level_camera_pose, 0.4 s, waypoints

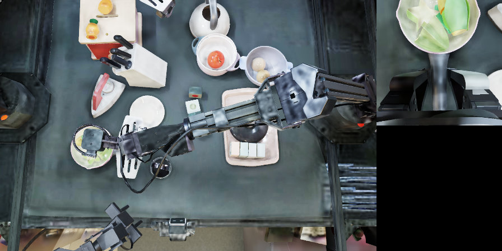R -167 791 98, -37 93 5, 10 -1 99, 23. L -74 710 485, 26 94 20, -72 6 69, 60. Camera 815, 1 98 21, 100 -1 0
R458698275463593505510499599023 L482678371526594520428506569060

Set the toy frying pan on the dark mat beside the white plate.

R457695274460592504510500600053 L482677371
